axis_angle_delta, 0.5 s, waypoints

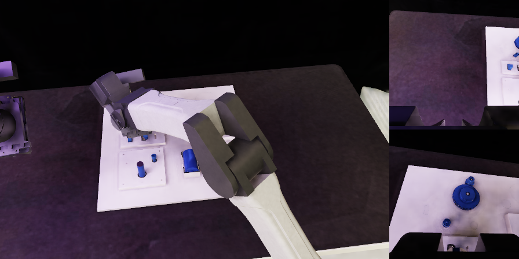R 518 -10 46, 72 -17 -67, -9 -98 15, 9. L 378 227 192, 64 0 -77, 0 -100 0, 25. Camera -128 -10 731, 67 -14 -73, -21 -98 -1

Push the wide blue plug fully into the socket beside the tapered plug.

right position: 0.0 0.2 -0.8; rotation: -0.15 0.98 0.12 0.4; gripper: 0.0
left position: 0.0 0.0 0.0; gripper: 2.5
